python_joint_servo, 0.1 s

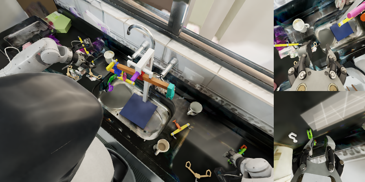R joints 45 -32 -72 -69 -128 -5 -45, 486 -513 75, 29 12 -95, 35 91 23, 35. L joints 105 -19 -122 -119 9 -7 -63, 416 368 204, 58 -27 -77, -42 -91 0, 41. Camera 149 -174 931, 35 28 -89, 62 -78 0
right.servo_j([0.785, -0.559, -1.265, -1.207, -2.240, -0.091, -0.792])
right.gripper.move(0.035)
left.servo_j([1.835, -0.326, -2.137, -2.076, 0.155, -0.121, -1.103])
left.gripper.move(0.041)

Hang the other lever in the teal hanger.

right.servo_j([0.746, -0.606, -1.282, -1.175, -2.285, -0.085, -0.769])
right.gripper.move(0.034)
left.gripper.move(0.042)
